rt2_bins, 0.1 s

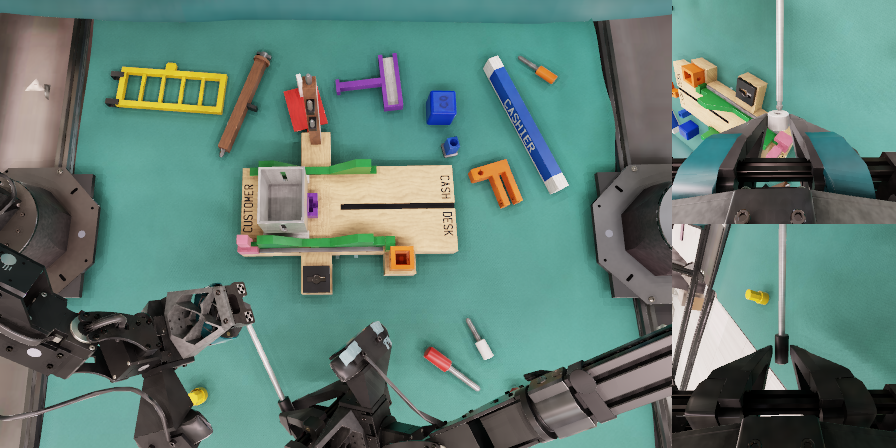R -240 66 64, 5 78 -62, 44 -57 -69, 14. L -119 136 99, 13 -47 -87, -29 83 -49, 20. Camera -130 10 673, 22 0 -98, 0 -100 0

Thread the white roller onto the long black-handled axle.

0 128 128 129 128 128 128 255 129 129 128 128 129 128 255
